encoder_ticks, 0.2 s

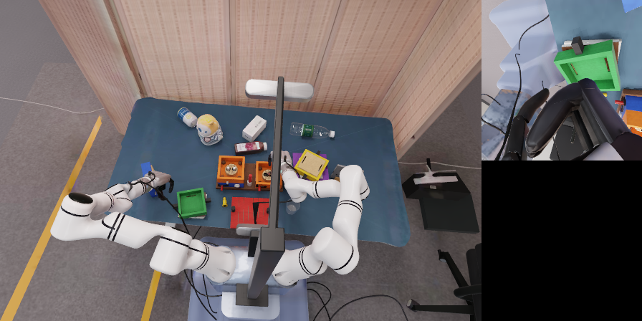R joints 65 -89 26 -94 0 58 -63, 462 -84 99, -6 50 -87, 99 10 -1, 30, tips -17 92 123, -33 117 147, -32 73 91, -46 74 76, -62 80 65. L joints -17 -38 -26 -106 -58 -11 138, 289 349 154, -36 -46 -81, 93 -24 -28, 33, tips 18 89 120, 41 118 147, 35 74 84, 48 75 70, 64 78 60. Camera -183 38 1301, 49 1 -87, 4 -100 1
2792,1030,2345,980,2046,2711,1327,30,-17,92,123,-33,117,147,-32,73,91,-46,74,76,-62,80,65,1857,1620,1751,837,1393,1926,3615,33,18,89,120,41,118,147,35,74,84,48,75,70,64,78,60

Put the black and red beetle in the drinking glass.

2747,1028,2325,979,1981,2689,1346,37,-17,92,122,-33,117,147,-32,73,91,-46,74,76,-62,80,65,1857,1620,1751,837,1393,1926,3615,40,17,89,119,41,118,147,35,74,84,48,75,70,64,78,60
